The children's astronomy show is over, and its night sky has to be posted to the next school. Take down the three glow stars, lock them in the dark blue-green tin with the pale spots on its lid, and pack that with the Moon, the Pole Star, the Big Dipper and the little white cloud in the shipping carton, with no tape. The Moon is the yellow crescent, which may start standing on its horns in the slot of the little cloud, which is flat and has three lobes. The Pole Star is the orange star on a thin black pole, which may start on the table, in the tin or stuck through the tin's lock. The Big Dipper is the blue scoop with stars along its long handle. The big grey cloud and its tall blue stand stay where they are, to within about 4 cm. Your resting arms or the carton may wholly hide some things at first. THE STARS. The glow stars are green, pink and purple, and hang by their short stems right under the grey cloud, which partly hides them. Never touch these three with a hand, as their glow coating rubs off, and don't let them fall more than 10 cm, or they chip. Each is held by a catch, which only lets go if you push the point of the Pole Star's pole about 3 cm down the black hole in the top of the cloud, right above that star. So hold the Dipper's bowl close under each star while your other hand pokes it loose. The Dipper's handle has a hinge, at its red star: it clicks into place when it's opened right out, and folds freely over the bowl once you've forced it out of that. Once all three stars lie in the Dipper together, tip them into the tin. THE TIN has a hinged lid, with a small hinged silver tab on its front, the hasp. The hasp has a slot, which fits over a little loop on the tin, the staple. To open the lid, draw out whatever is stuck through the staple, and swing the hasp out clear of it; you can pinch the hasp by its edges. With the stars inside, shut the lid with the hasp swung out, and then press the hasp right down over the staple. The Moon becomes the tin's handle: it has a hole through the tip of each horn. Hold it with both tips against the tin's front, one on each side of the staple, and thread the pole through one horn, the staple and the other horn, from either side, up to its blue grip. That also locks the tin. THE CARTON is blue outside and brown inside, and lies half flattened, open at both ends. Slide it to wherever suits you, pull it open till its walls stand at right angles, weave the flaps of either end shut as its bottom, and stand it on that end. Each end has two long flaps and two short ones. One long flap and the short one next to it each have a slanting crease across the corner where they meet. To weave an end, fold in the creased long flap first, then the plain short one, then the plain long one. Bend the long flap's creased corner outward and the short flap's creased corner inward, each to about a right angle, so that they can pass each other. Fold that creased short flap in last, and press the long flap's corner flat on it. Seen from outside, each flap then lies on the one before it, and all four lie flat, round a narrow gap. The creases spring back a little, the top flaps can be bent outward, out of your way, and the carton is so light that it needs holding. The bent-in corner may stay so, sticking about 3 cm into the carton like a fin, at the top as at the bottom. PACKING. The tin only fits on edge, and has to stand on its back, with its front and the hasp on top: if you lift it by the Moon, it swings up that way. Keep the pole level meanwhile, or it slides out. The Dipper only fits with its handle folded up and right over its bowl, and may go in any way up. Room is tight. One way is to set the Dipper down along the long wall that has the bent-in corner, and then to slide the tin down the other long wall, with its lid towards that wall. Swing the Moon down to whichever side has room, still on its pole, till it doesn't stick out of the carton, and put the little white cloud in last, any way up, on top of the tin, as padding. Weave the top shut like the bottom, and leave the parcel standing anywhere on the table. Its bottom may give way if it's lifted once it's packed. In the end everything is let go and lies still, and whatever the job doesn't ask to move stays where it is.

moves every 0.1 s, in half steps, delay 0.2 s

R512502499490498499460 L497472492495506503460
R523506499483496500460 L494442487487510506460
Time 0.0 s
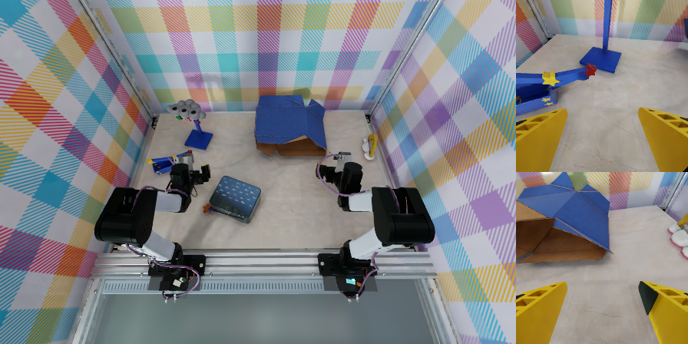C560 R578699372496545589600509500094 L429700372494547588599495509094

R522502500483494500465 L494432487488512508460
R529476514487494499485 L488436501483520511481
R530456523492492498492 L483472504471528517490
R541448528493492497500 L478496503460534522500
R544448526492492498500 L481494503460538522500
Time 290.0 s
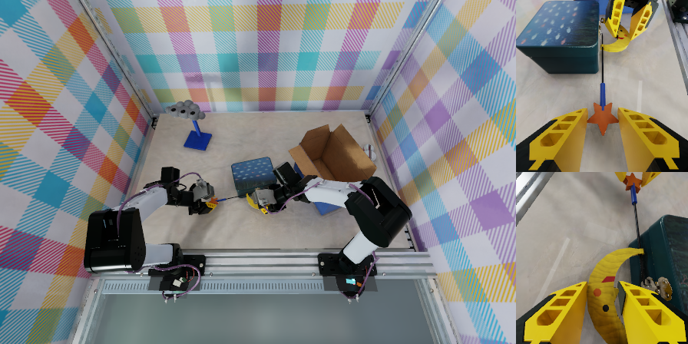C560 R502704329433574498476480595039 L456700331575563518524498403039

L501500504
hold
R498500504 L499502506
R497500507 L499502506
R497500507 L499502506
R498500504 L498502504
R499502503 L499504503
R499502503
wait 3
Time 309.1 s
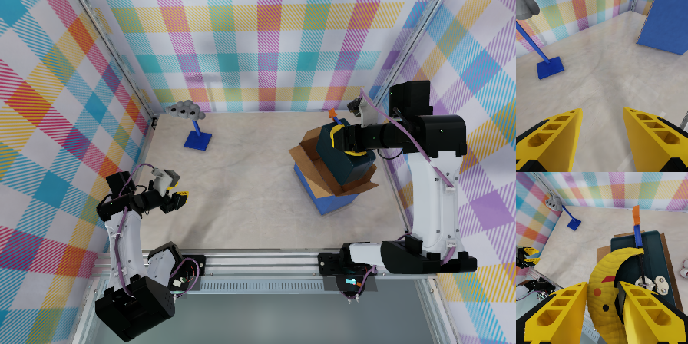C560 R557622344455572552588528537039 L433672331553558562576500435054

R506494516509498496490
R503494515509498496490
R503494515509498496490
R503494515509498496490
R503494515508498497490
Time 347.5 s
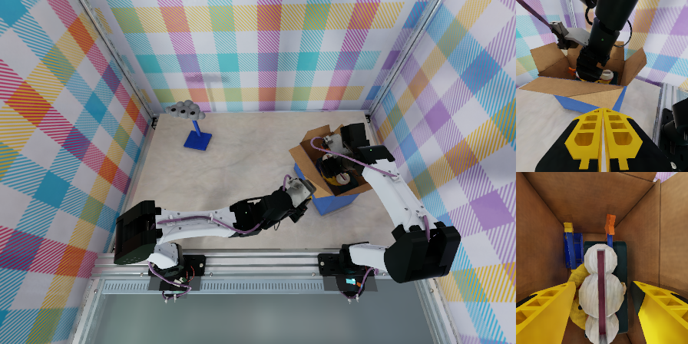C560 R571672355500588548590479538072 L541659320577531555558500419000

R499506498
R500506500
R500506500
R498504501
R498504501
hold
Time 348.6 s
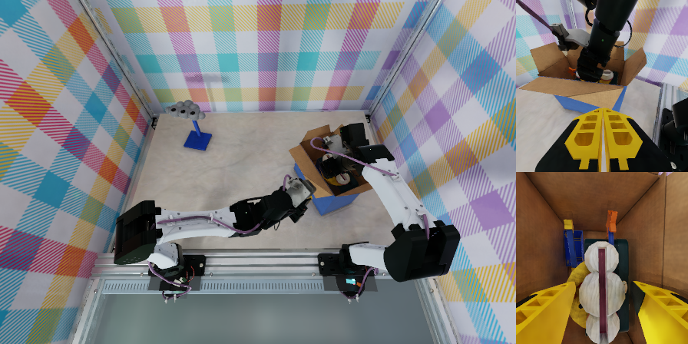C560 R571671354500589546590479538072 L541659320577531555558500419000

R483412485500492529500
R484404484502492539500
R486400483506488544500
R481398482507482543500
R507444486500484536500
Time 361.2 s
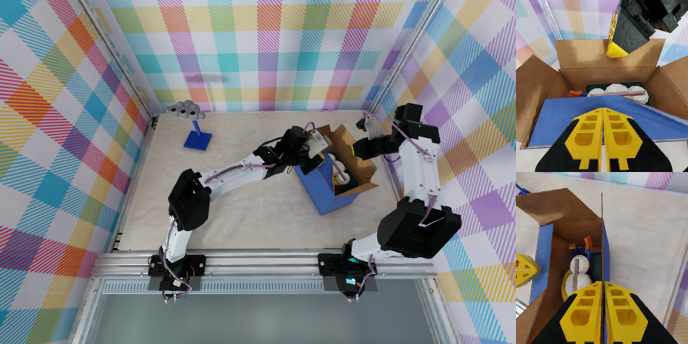C560 R585658362467582548592515538003 L555662355583547530534499406000

L441424556520514462500
L461446550518514469500
L482472527513514479500
L485488524509510484500
L487502523505506489500
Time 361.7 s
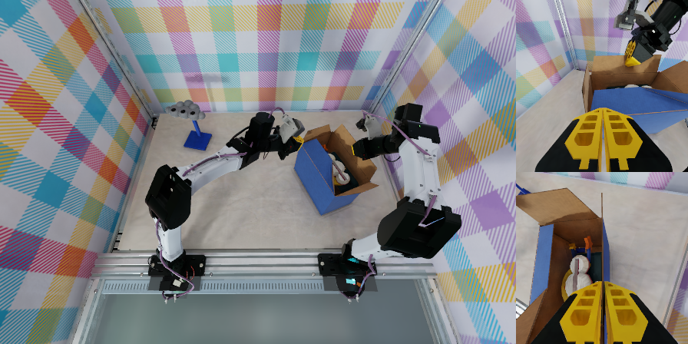C560 R585658362467582548592515538003 L538651368591529530531500405000

L482514531503504493500
L480518535
L483524533501502497500
L491530526
L496534522499502498500
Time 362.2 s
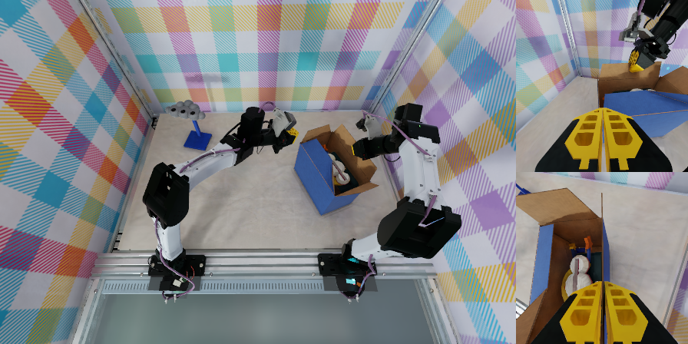C560 R585658362467582548592515538003 L534648373593523530531501405000

L497538524
L495542525
L493544526496500501500
L496542522
L500538517
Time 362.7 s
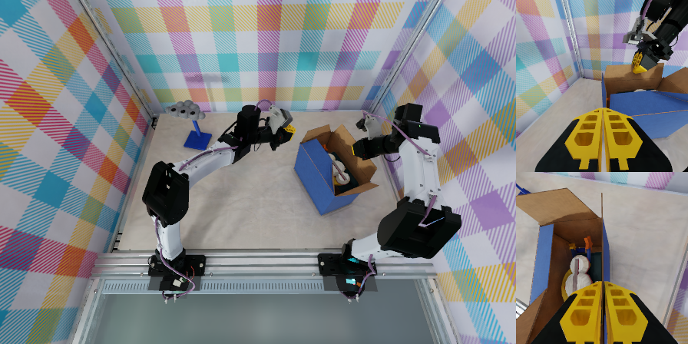C560 R585658362467582548592515538003 L533648375593521531531502405000

L502538513494502502500
L503540512494502502500
L503542512494502502500
L502542513494502502500
L501536512494502502500
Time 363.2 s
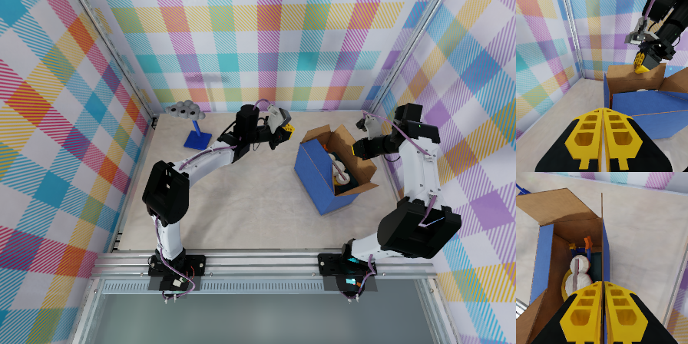C560 R585658362467582548592515538003 L532648376593520531531502405000

L499522506
hold
L501494497
L502494499
hold
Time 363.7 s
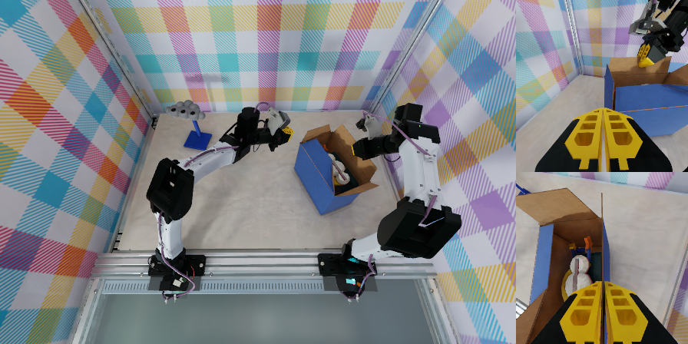C560 R585658362467582548592515538003 L532654378593522530531500405000

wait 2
L515504473496498515500
L529510447490496528500
L525510447490494528500
L539498440490492536500
L540486444493488541500
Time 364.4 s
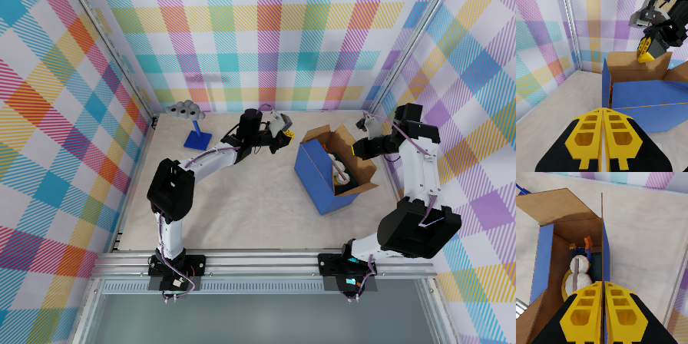C560 R585658362467582548592515538003 L536659373591531527530496405000

L524472467500486532500
L528494477496484534500
L527530487489480541500
L545528496491480540500
L557528495491482537500
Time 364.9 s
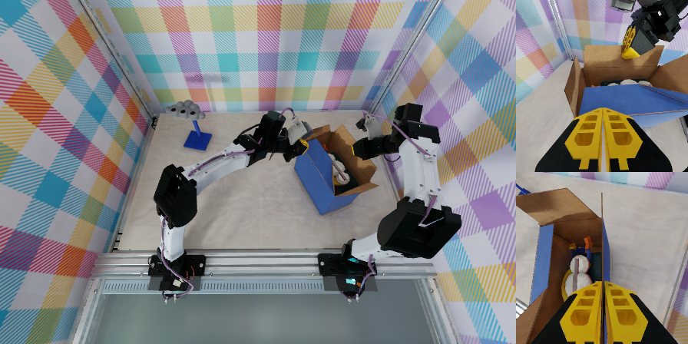C560 R585658362467582548592515538003 L545656364585544527532497405000

L542534491491488530500
L520536494494492523500
L494542499495492521500
L490538507496492519500
L494534509497494517500
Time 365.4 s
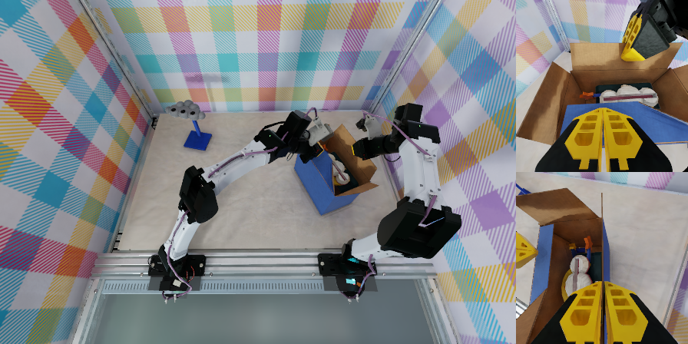C560 R585658362467582548592515538003 L556659362578556528535498406000

L497532507498494516500
L497538507498496518500
L497546507496496519500
L496544505498494518500
L492538503498496516500
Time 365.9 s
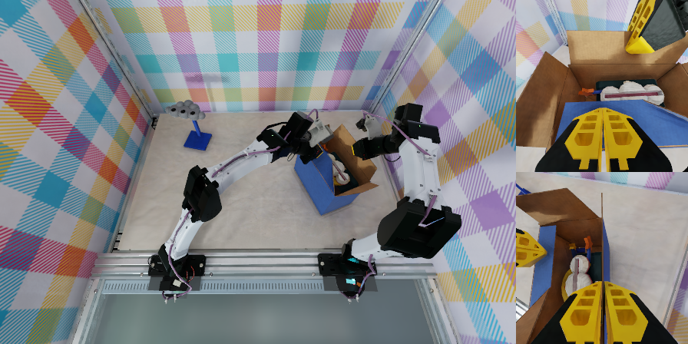C560 R585658362467582548592515538003 L557662364575560528536498407000

L489530502500494514500
L488530503500494514500
L488530501500496514500
L489530502500494514500
L489530502500494514500
L489528502500496514500
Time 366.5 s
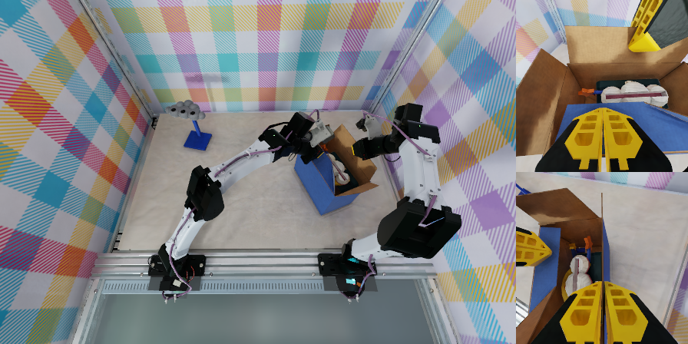C560 R585658362467582548592515538003 L557663364575560528536498407000

L494520502499498510500
L500508500501500504500
L469486501505504489500
L441466501510508476500
L417448498514514467500
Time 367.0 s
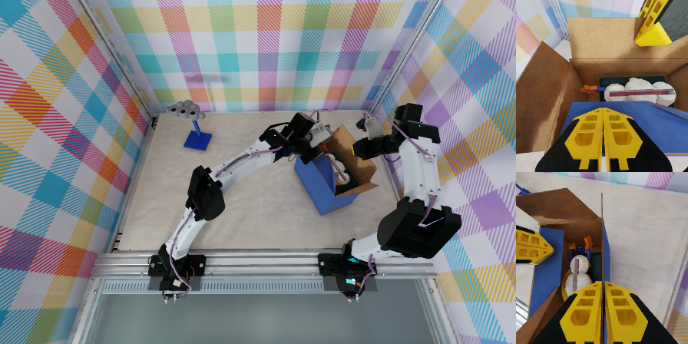C560 R585658362467582548592515538003 L556665365572562530538500408000

L402426505515516461500
L417414524518516452500
L442404529523518448500
L471388525526522446500
L488376518530520448500
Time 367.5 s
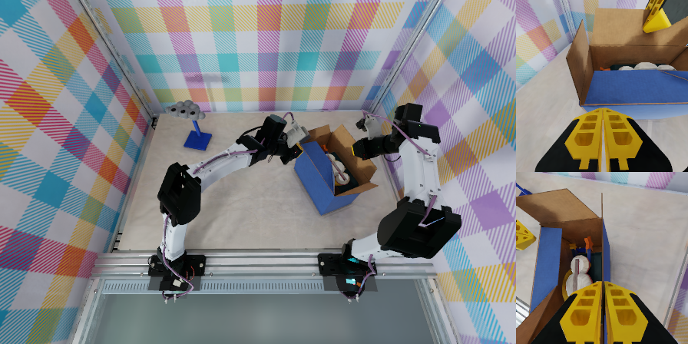C560 R585658362467582547591515538003 L539667368579553531538497408000

L495376511529520454500
L493390507526516461500
L492402506523514466500
L489416502519512471500
L490424499515512473500
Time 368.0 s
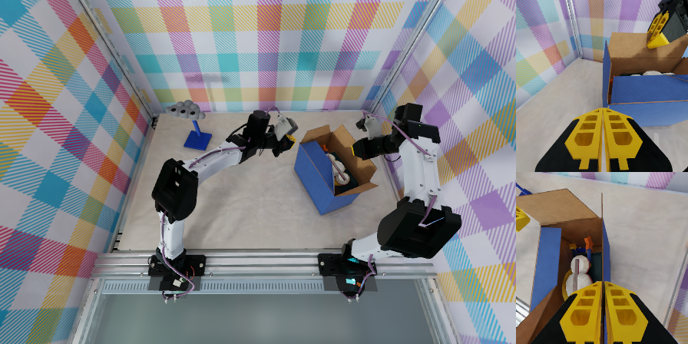C560 R585658362467582547591515538003 L534662377587537532535498406000

L492430498512512475500
L492436498512510478500
L491442501512510478500
L494446499510510479500
L497450495509510482500
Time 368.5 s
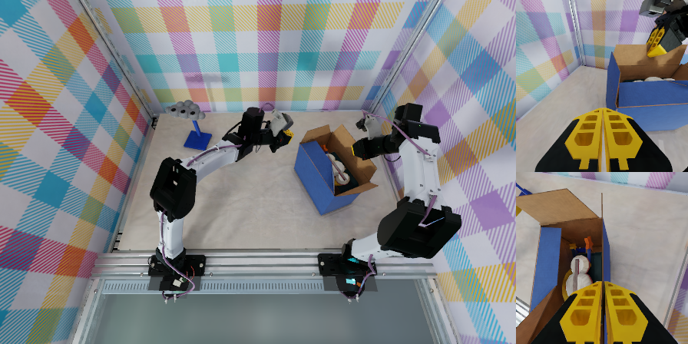C560 R585658362467582547591515538003 L533659379589531532534499406000

L499458491509510484500
L501460487507510486500
L501460487507510486500
L501462487507510486500
L501464490507508488500
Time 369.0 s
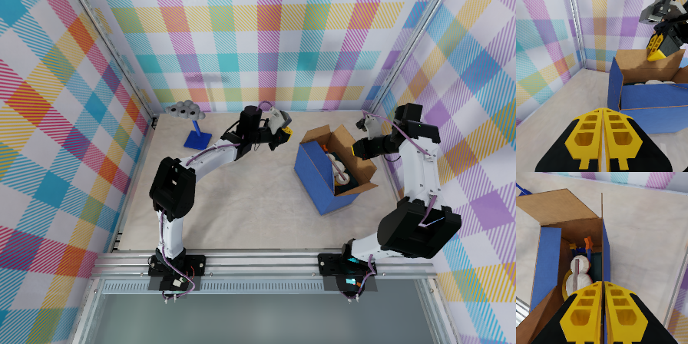C560 R585658362467582547591515538003 L532657380590528532534499406000

L499466491508506490500
L498470494507504493500
L498476494505502497500
L498478497
L496480498
